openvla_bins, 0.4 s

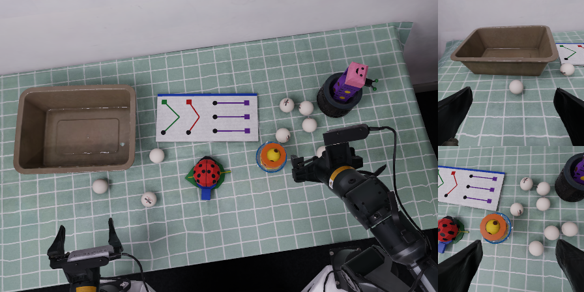R 209 22 811, -16 -28 95, 98 -19 11, 82. L -298 186 835, -17 -80 58, 99 -12 12, 100. Camera 1002, 0 -23 -97

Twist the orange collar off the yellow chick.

98 126 146 99 140 112 205 128 128 128 128 128 128 255
